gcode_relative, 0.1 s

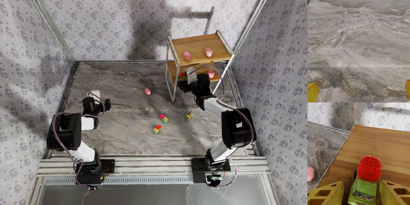R 449 -178 179, 83 42 -36, 45 -90 0, 40. L 378 329 70, 87 5 -48, 5 -100 -1, 93. Camera -167 0 959, 51 -1 -86, -1 -100 0

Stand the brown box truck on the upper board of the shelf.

T1 G91 G1 X-9.8 Y-5.5 Z6.6 A0.0 B0.1 C0.1 S39.3
